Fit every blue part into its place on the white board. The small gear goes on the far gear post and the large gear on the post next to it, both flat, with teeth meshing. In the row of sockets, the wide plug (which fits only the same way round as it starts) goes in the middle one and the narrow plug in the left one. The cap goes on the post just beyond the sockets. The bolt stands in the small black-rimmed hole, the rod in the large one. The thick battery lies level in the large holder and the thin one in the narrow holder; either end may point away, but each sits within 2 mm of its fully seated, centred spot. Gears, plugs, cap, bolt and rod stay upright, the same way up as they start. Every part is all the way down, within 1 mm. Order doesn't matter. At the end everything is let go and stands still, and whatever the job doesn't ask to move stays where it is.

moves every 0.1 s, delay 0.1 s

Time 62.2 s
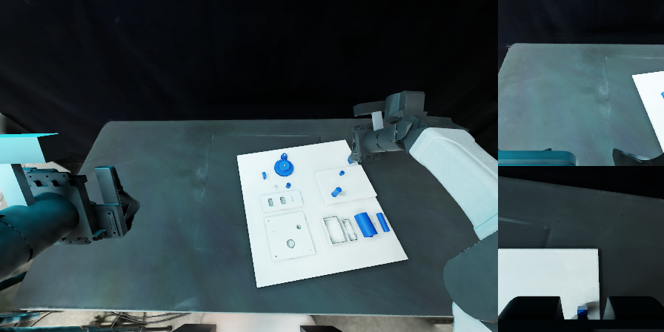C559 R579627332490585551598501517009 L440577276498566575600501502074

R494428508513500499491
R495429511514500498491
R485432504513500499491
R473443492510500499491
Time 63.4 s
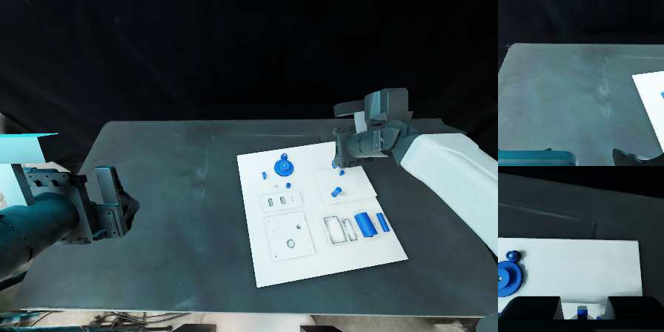C559 R559616320490584553598500519009 L440577276498566575600501502074

R460475478506502501491
R458477477506502501491
R462479477505503501491
R464480477505504501491
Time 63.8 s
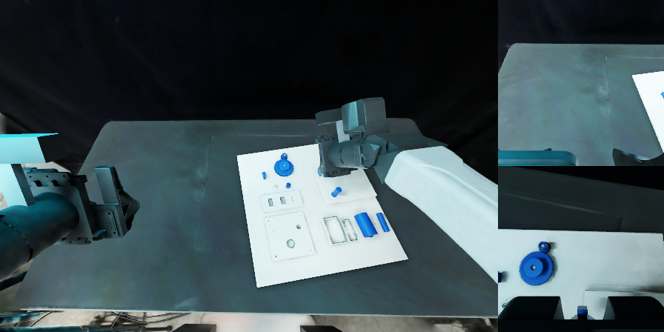C559 R545615313488584553598501521009 L440577276498566575600501502074

R464480477505504501491
R465479478506504501491
R464481479506503502491
R465483479506503502491
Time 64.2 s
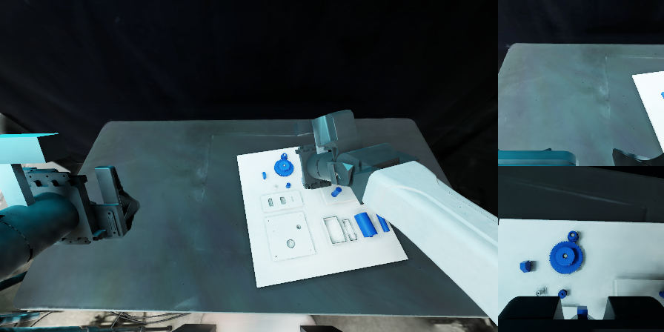C559 R533616306489584553598500521009 L440577276498566575600501502074

R472484482505504502491
R479491485504504502491
R486495489504504501491
R490498491504503501491
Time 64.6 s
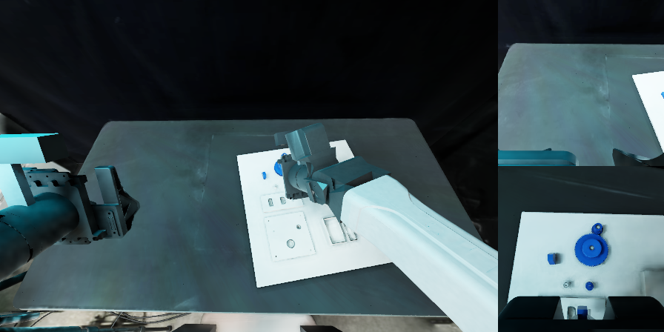C559 R525618301489584553598500520009 L440577276498566575600501502074

R491497492503503501491
R494494493503502501491
R496496495503502501491
R498498495
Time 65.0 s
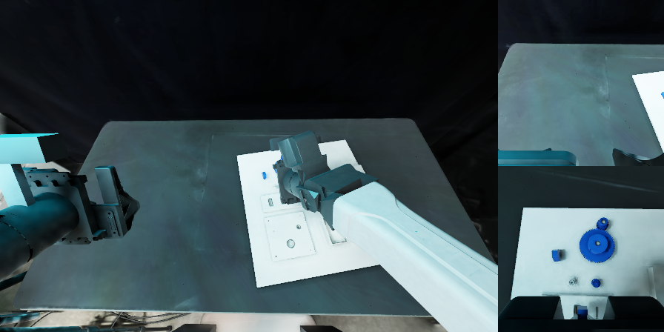C559 R523620300490584553598500518009 L440577276498566575600501502074

R498500495502501500491
R498501495
R497502496501501500491
R498505495
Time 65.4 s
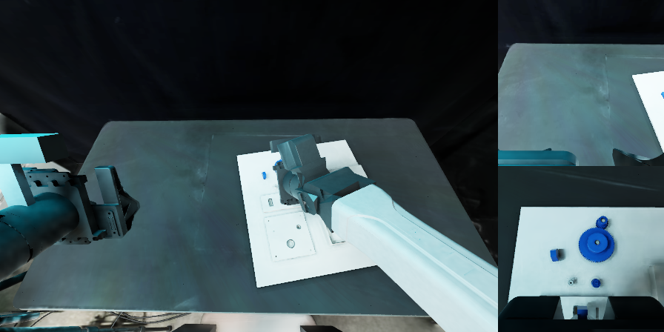C559 R523621300490584554598500518009 L440577276498566575600501502074

R498504495
R498504494
R498503494
R498503494
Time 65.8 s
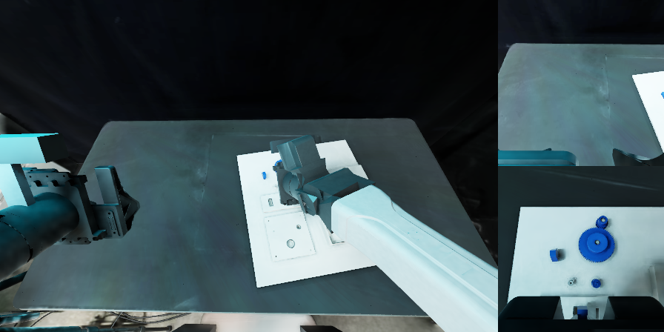C559 R524621300490584554598500518009 L440577276498566575600501502074

R498503495
R498502495
R498500496
R498498498
R499496500
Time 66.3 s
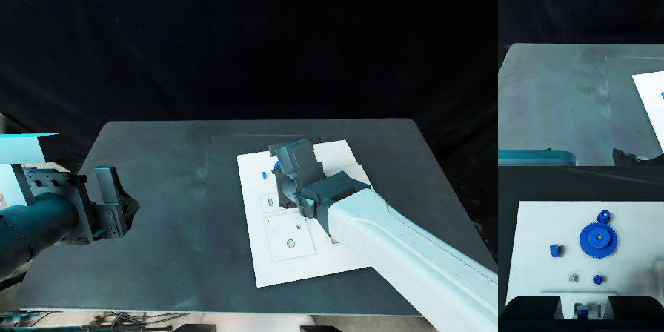C559 R523623298491584553598500517009 L440577276498566575600501502074

R500496500
R500495501
R500495501
R500495501
R500495501
R500495501
R500495501
R500495501
R500496501
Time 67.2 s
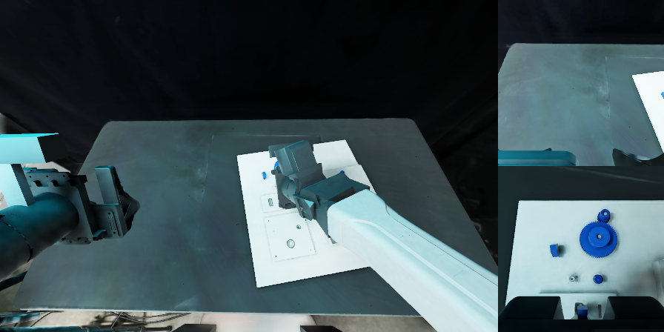C559 R523623298491584554599500517009 L440577276498566575600501502074

R500497501
hold
hold
hold
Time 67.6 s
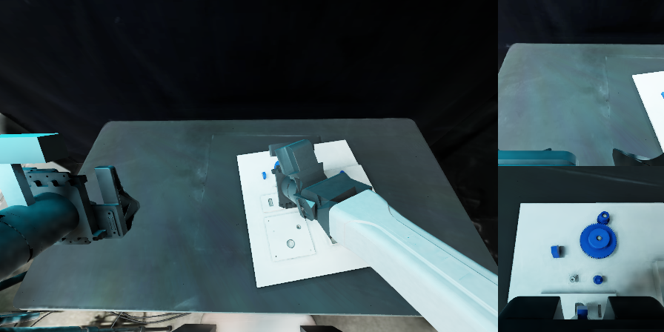C559 R523622298491583554599500517009 L440577276498566575600501502074

R499503500499499500491
R498505500
R497506500
R497509500498499499491
R497511499
R498511499
R498511499
R498511499
R498511499
R498511499
R498511499
R499510500
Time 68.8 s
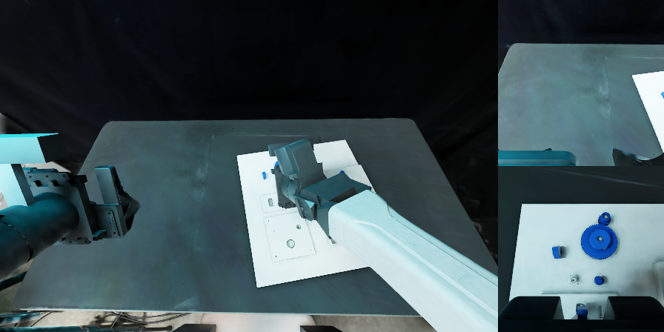C559 R522623298491584554598500517009 L440577276498566575600501502074

R499508500
R499503501
R499499502
R499499502
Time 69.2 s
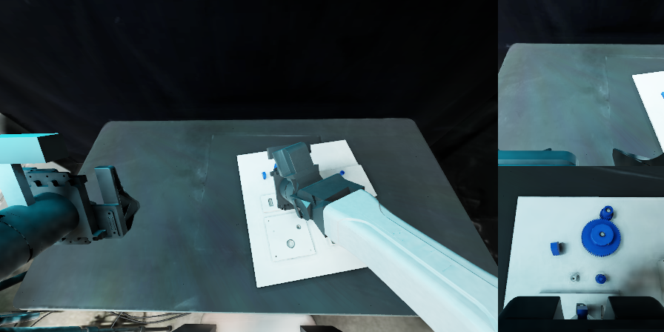C559 R522625298491585553598499518009 L440577276498566575600501502074

R499499502
R499499502
R499499502
R499499502
R500498502
R500496502
R500496502
R500496501
R500497501
R500497501
R500497501
R500497501
R501497501
R501497501
R501498501
R501499501
R502500502
R502501504501501500491
R500501503
R497502502
R499502503
R502502505
R500502504501502501491
R498502504
R498502504
R500502506
R500506505
R500509504500501500491
R499509503
R500507504
R500506504
R500505504
R500505504
R499505504
R499505504
R500505504
R500505504
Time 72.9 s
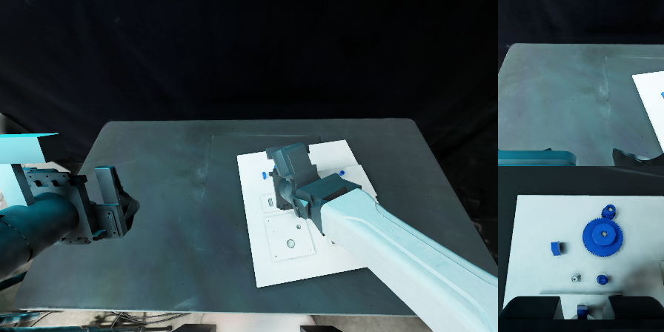C559 R522626298491585552598499518009 L440577276498566575600501502074

R500504503
R499503503
R500502503
R500501503
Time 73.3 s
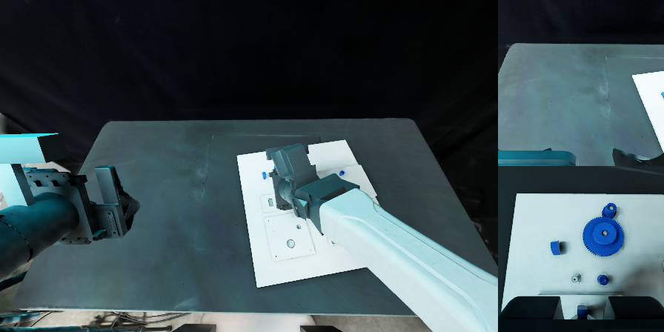C559 R522627298491585552598499518009 L440577276498566575600501502074

R499500503
R499500503
R499500503
R500500503
R500499503
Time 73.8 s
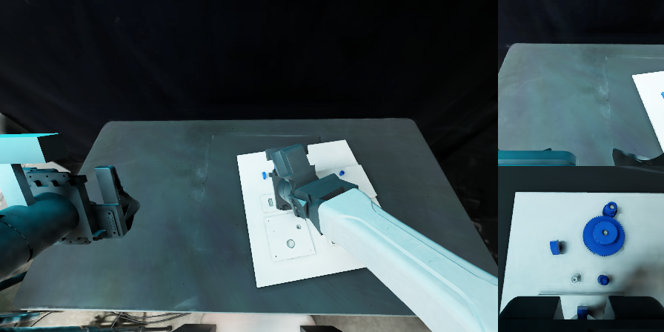C559 R522628298492585551598499518009 L440577276498566575600501502074

R499499502
R499499502501501500520
R500499502501501500520
R500499503501501500518
R503503493
R503505491497500499500
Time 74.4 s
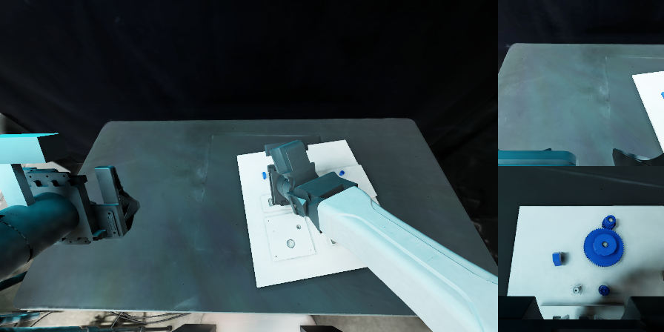C559 R521626301491583555599499517030 L440577276498566575600501502074

R503505492
R503504493
R502489494501500501500
R501473496504500502500
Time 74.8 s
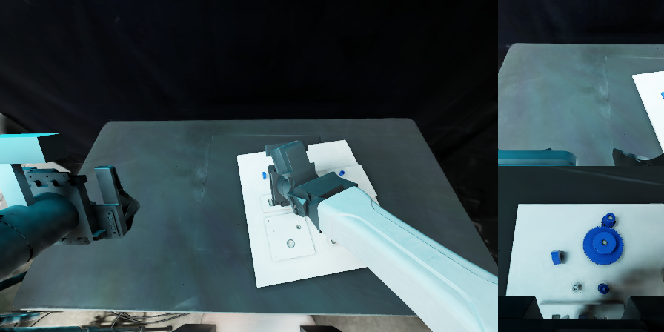C559 R521626301491584554599499517030 L440577276498566575600501502074

R500468497506500503500
R500465499507500504500
R500464507504500503500
R501466514500499501500
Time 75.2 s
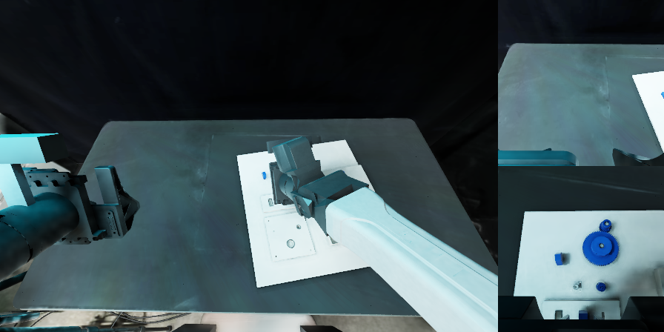C559 R522620300491583556599500516030 L440577276498566575600501502074

R503476526495499501500
R506488537494499501500
R510505530492499500500
R510515520491498499500
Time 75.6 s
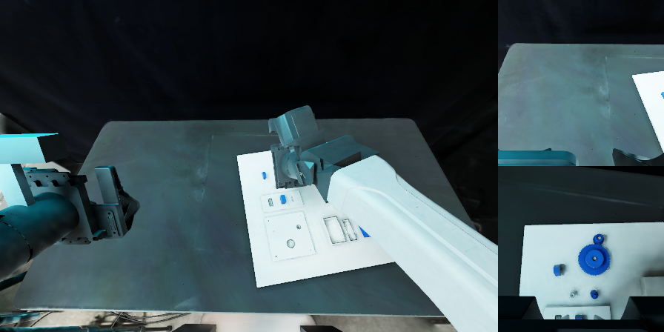C559 R524614308494587549599499514030 L440577276498566575600501502074

R505514514493496500500
R502508514496496501500
R502503512498496502500
R502503509499497502500
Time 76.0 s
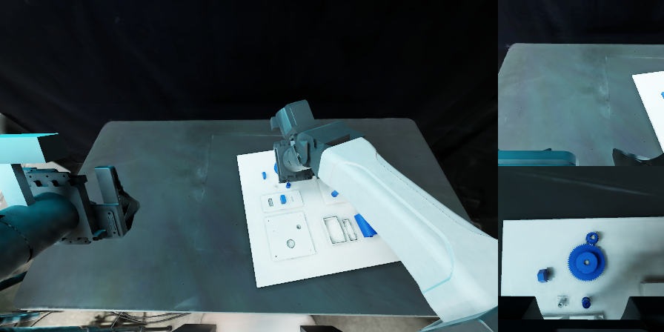C559 R526619310495591541599499515030 L440577276498566575600501502074

R502505505
R501507503499498501500
R501509501
R501512500498498500500
R501512500498498500500
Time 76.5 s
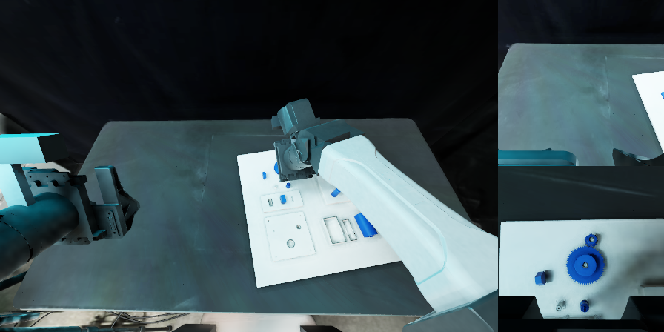C559 R526619311494591541599499515030 L440577276498566575600501502074

R502512499498498500500
R502511499498498500500
R502510499
R502510498498498500500
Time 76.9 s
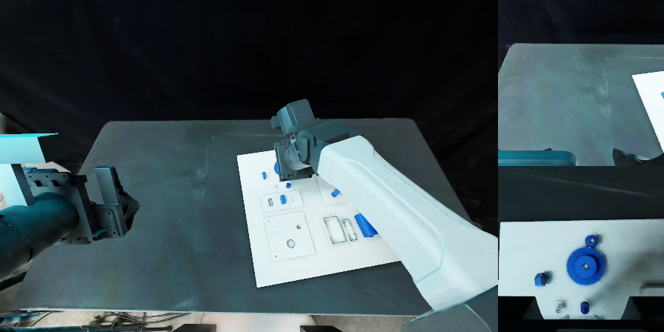C559 R526620311494591541599499515030 L440577276498566575600501502074

R502510498498498500500
R502509498498498500500
R502507498
R501504499
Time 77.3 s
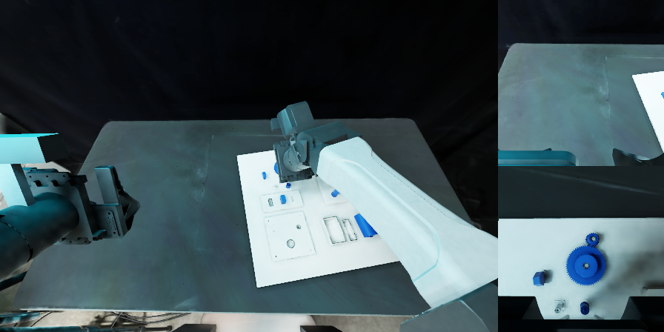C559 R526622311494592540599499517030 L440577276498566575600501502074

hold
hold
hold
R502504501498500500500
R504509501497500499500
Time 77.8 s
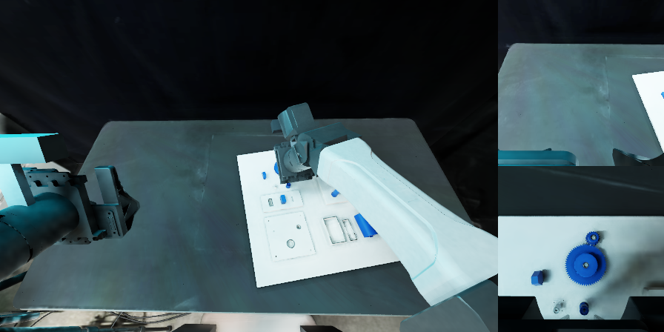C559 R526623311493592539598500517030 L440577276498566575600501502074

R503507502
R501504503
R499499505501500500500
R499498505
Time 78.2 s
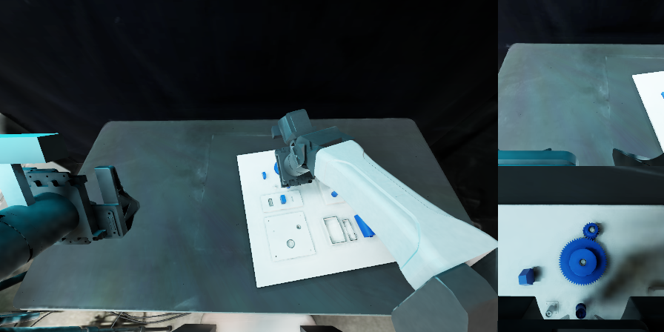C559 R528628309495594535598499517030 L440577276498566575600501502074

R499501505501500500500
R499501505
R499502504
R499502505
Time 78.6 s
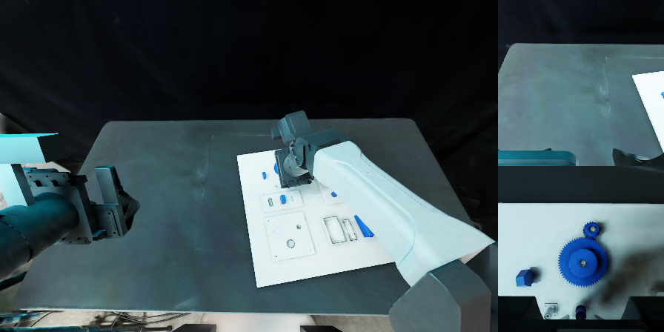C559 R528630310495594534598499518030 L440577276498566575600501502074

R499499504
R499499502
hold
hold
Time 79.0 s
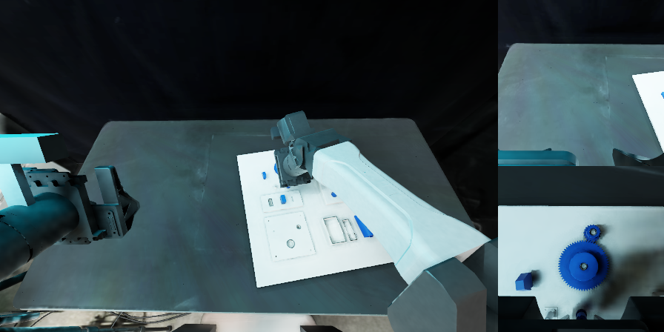C559 R527630310495593536598499518030 L440577276498566575600501502074

R500499501500500500471
R500499501500500500471
R500499501500500500486
R500499501500500500491
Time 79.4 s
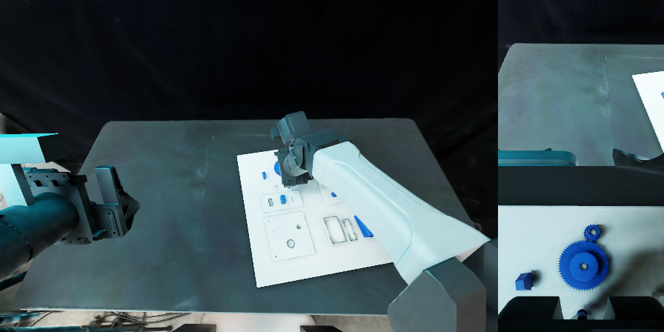C559 R527630310495593535598499518010 L440577276498566575600501502074

R500499501500500500490
R500499501500500500490
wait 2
R499481503504500501491
R499464505507500503490
R496447508510500503491
R493431512514500504490
R483427512516500505491
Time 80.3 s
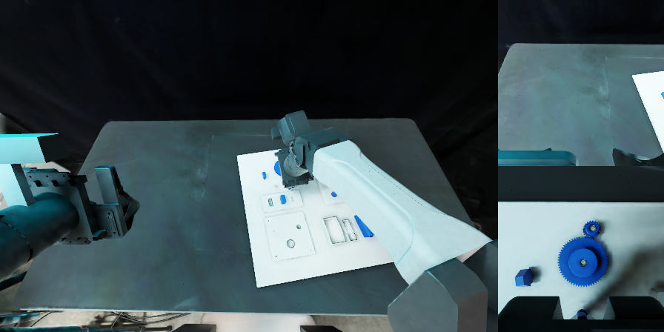C559 R528627310495594535598499518010 L440577276498566575600501502074

R475429507516500505491
R473454499512501504490
R471477494508501503491
R476492492505501501490
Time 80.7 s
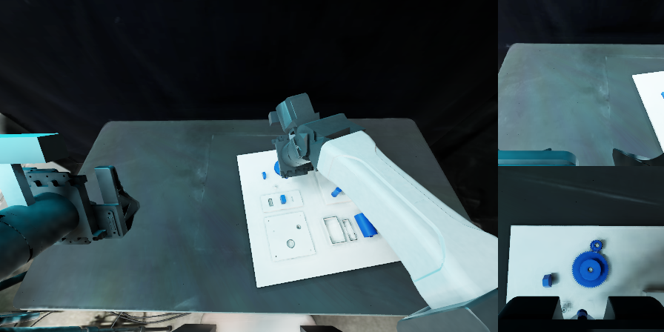C559 R521617313491590544598501519010 L440577276498566575600501502074

R487495490502502500491
R495497492502502499491
R498498495502502499491
R498501493
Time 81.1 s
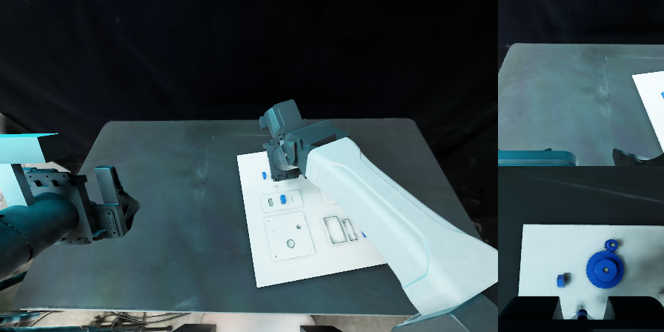C559 R519620311491590542598501519010 L440577276498566575600501502074

R497500494501502499491
R497500493
R497500494500502499490
R497503493
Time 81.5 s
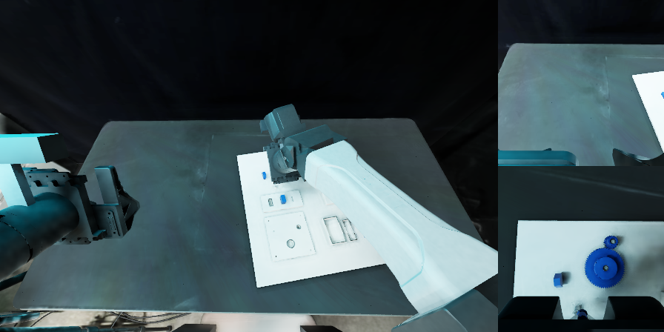C559 R519622310492590542598500518010 L440577276498566575600501502074

R497504493
R497505493
R497502494
R496498496
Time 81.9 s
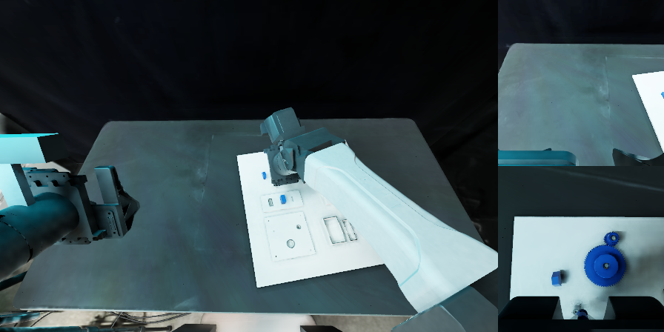C559 R520623309492591541598500518010 L440577276498566575600501502074

R496498496
R496498496
R496498496
R496497496
R497494498
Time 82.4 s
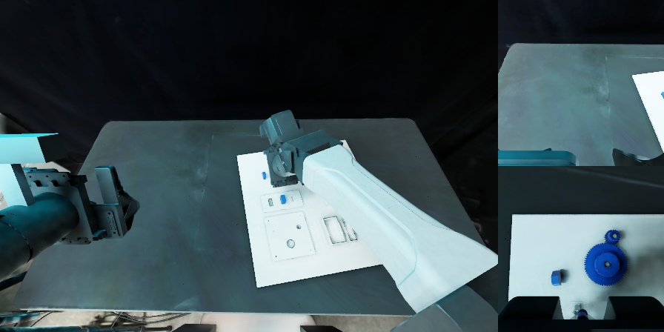C559 R519625308494591541599499517010 L440577276498566575600501502074

R499492500
R500492501
R500492501
R500492501
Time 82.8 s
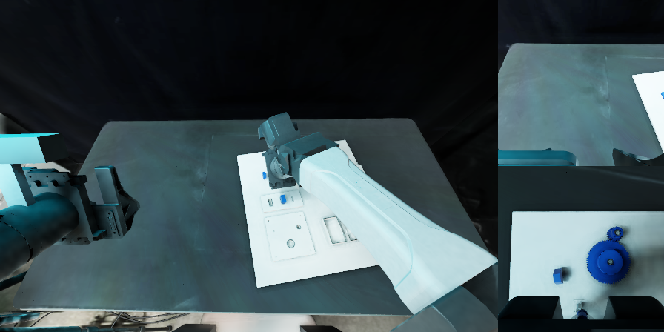C559 R519625308494591541599499517010 L440577276498566575600501502074

R500492501
R500493501
R500496501
hold
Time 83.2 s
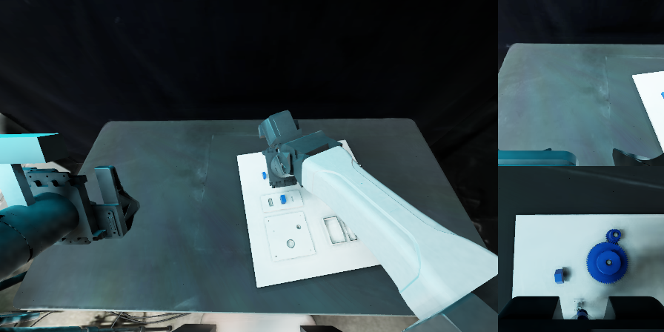C559 R519623308493590542599499517010 L440577276498566575600501502074

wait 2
R499504500499500500491
R498507499
R497507499498500500491
R497509499
R497511499
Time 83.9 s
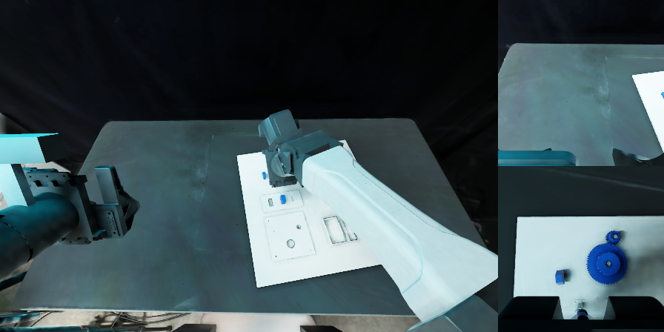C559 R518623309493590543599500517010 L440577276498566575600501502074

R498511498
R498511498
R498511498
R498511498497500499491
R498511498497500499491
R498511498
R498511499
R498511499
R499509499
R499504501
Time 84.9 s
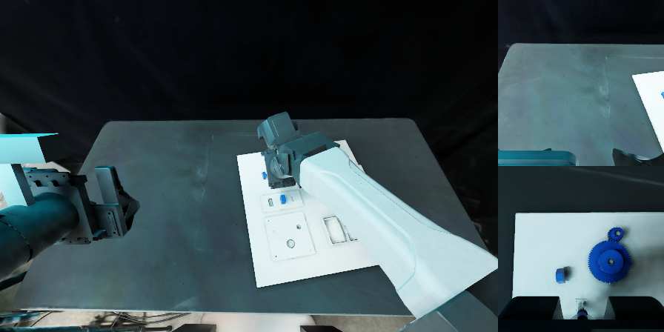C559 R518625308494591540599499516010 L440577276498566575600501502074

R499499503
R499499503
R499500502
hold
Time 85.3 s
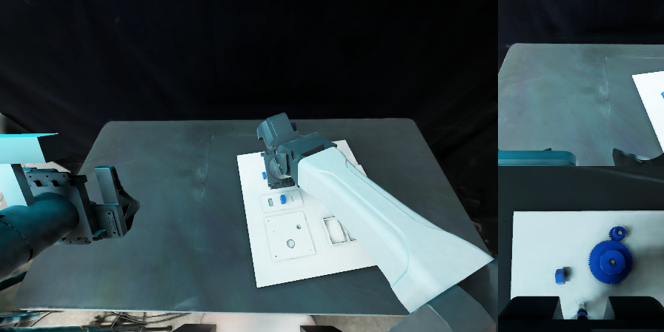C559 R518625308494591541599499516010 L440577276498566575600501502074

hold
R500501500
R500503500
R499504501
R497505501
R499505501
R501505502
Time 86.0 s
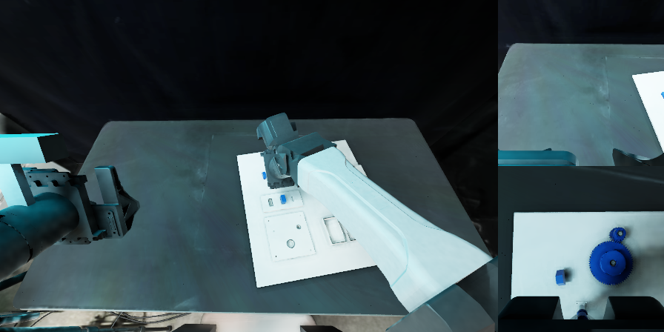C559 R517626308494591541599499516010 L440577276498566575600501502074

R500505501
R498504500
R500502501
R501502502
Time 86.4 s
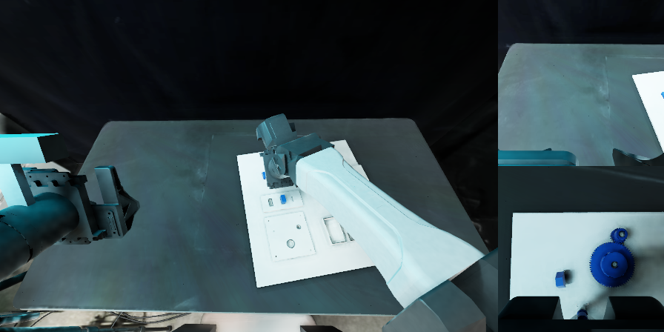C559 R517626309494591541599499516010 L440577276498566575600501502074

R501502501
R499502501501499501491
R500503501500500500491
R501503499
R500502500
R500501499
R500500500
R500501500
R500500500
hold
R500500500500499500518
R500500500500500500518
R500500500500500500516
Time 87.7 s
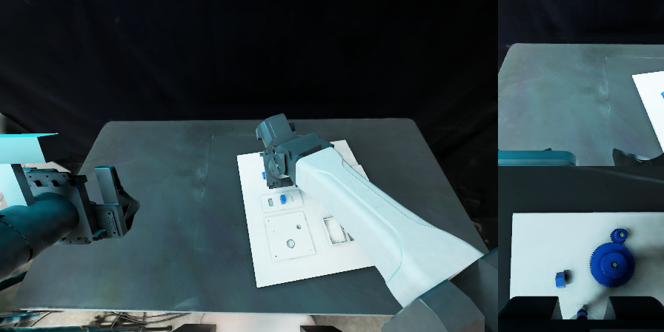C559 R517627309494591541599499516030 L440577276498566575600501502074

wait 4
R500481501504500502500
R499463503508500504500
R499459502508500504500
R499455502509500504500
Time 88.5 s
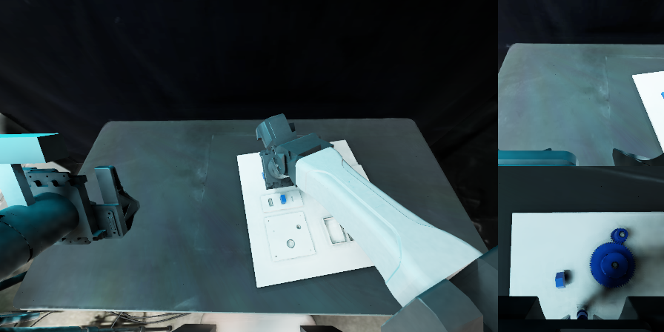C559 R517625309494591542599499516027 L440577276498566575600501502074

R495453508509498504500
R491455514509496504500
R484468523509492503500
R481485525508490501500
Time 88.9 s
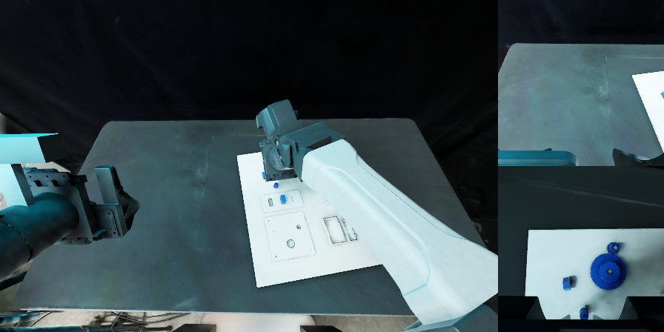C559 R515613314490586550598501517027 L440577276498566575600501502074

R483505517503490499500
R488523508498490498500
R492524505498492498500
R494516506500493499500
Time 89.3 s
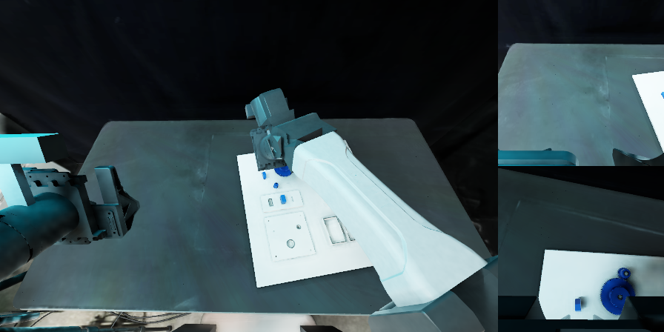C559 R510617319487585551597500525027 L440577276498566575600501502074

R494507507501494500500
R496505503501495500500
R497506501500497500500
R499509498
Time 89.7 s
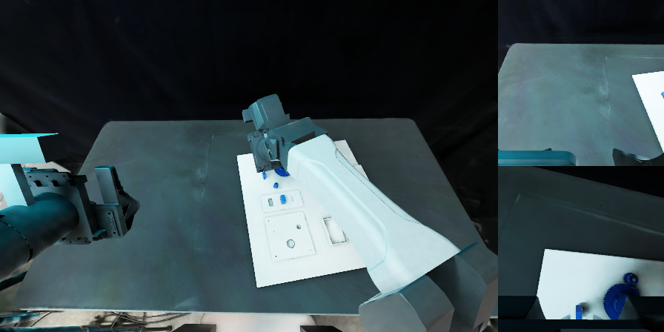C559 R509618321485584552596500528027 L440577276498566575600501502074

R500512495498498499500
R501516493497497499500
R502518491495498498500
R502516491495498498500
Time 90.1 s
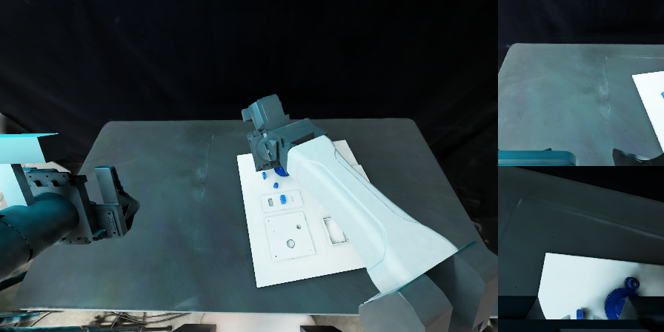C559 R509619321485584552596500528027 L440577276498566575600501502074

R502512493496498498500
R501511493497498499500
R501510494497498499500
R501510494497498499500
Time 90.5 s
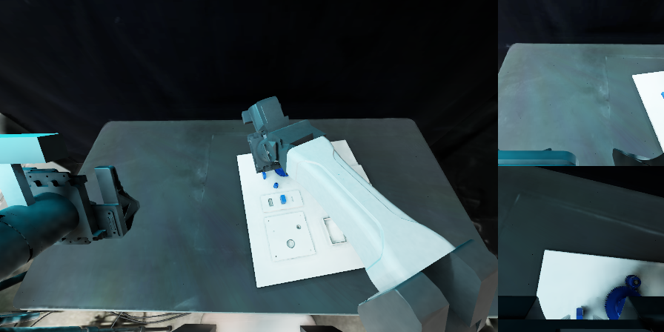C559 R509620321485584552596500528027 L440577276498566575600501502074

R501509494497498499500
R501508495498498499500
R501506496
R500503498
